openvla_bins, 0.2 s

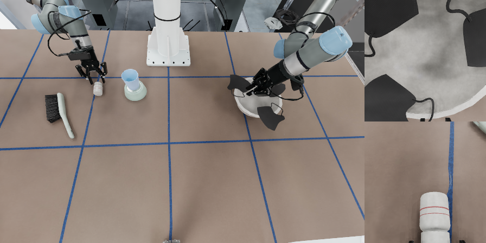R -453 -212 815, 5 81 59, -98 14 -11, 59. L 309 -141 698, -46 32 83, -12 90 -41, 29. Camera 703, 5 -41 -91

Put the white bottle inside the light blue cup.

128 128 128 128 128 128 174 128 128 128 128 128 128 86
